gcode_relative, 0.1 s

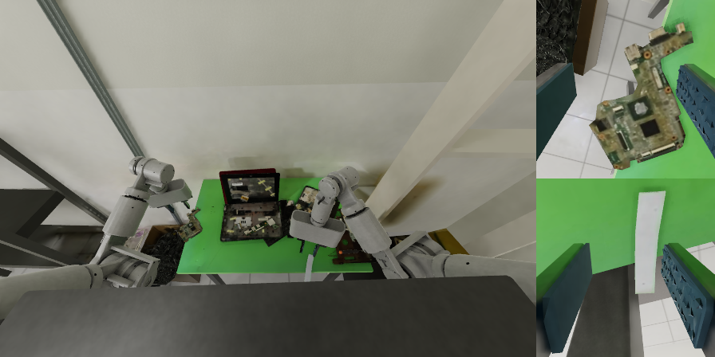R 304 -145 84, -16 5 -99, -32 -95 0, 39. L 506 387 89, 17 4 -99, 27 -96 1, 58. Base. Camera 60 0 772, 66 -1 -75, -3 -100 -1

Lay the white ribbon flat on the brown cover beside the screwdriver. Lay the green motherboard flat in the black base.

T1 G91 G1 X0.0 Y0.0 Z0.0 A0.0 B0.0 C0.0 S39.9
T2 G91 G1 X0.0 Y0.0 Z0.0 A0.0 B0.0 C0.0 S58.2
M100 (base) 1.1 -4.8 0.0
